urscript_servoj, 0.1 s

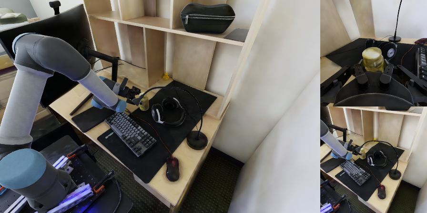R joints -167 -46 110 -191 -149 57, 625 67 100, 49 -77 -41, -86 -49 -13, 63. Camera 116 -495 697, 58 47 -66, 63 -78 0
servoj([-2.9098, -0.7960, 1.9168, -3.3335, -2.6058, 0.9973])
rq_move(67)

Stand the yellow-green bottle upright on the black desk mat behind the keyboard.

servoj([-2.9110, -0.7820, 1.9129, -3.3371, -2.6026, 1.0082])
rq_move(185)
